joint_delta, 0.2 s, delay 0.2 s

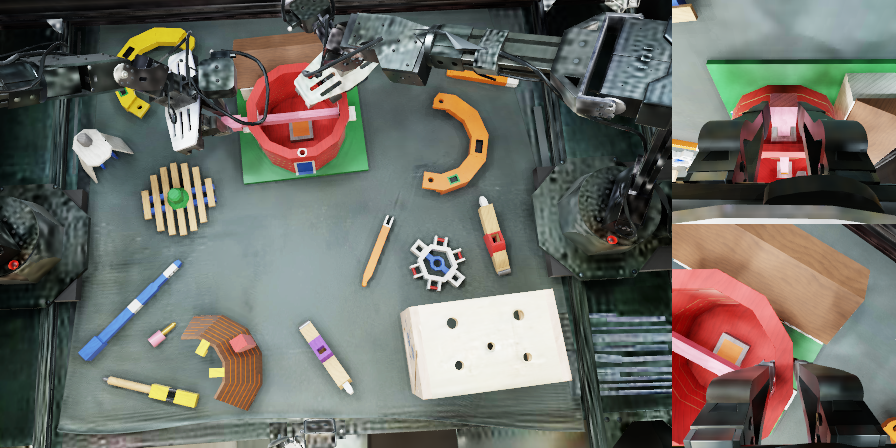R joints -26 19 4 -9 54 36, 224 -50 88, 21 13 -97, 55 -84 1, 14. L joints 36 -1 40 -34 28 59, 179 130 78, 3 -52 -85, 100 6 0, 21. Camera -191 -26 901, 23 -2 -97, -5 -100 0

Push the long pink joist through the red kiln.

R500500500500500500486 L492511489500494495479
